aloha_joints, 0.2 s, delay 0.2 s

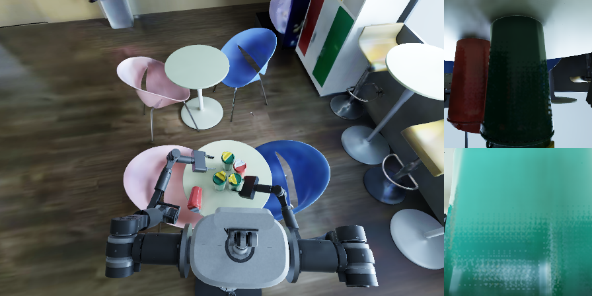R joints -89 89 78 -82 62 60 99, 471 -12 43, 27 84 -48, -95 31 0, 74. L joints -112 -95 100 -68 -59 72 -101, 608 140 76, 16 -87 -47, 98 17 1, 80. Camera -128 49 1456, 53 2 -85, 4 -100 0
[-1.958, -1.658, 1.752, -1.187, -1.037, 1.248, -1.759, 1.00, -1.552, 1.560, 1.357, -1.433, 1.078, 1.053, 1.728, 0.92]

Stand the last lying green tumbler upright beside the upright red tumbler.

[-1.958, -1.658, 1.752, -1.187, -1.037, 1.248, -1.759, 1.00, -1.552, 1.562, 1.358, -1.427, 1.081, 1.050, 1.722, 0.47]
